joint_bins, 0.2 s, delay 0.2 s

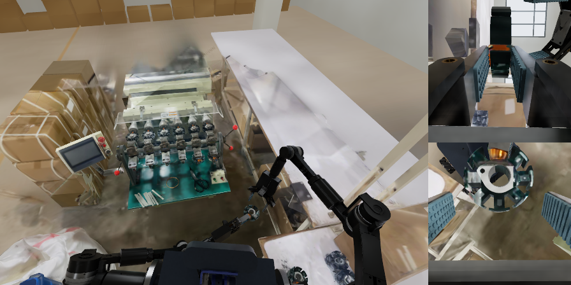R joints -2 71 -44 112 99 -114, 445 -192 253, -32 26 -91, 63 78 0, 84. L joints 59 69 -82 105 31 126, 386 -140 220, 59 -81 -1, 0 -1 100, 21. Camera -83 11 1297, 68 4 -73, 7 -100 1

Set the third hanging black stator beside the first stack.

128 128 128 128 128 128 255 122 123 119 125 122 128 0
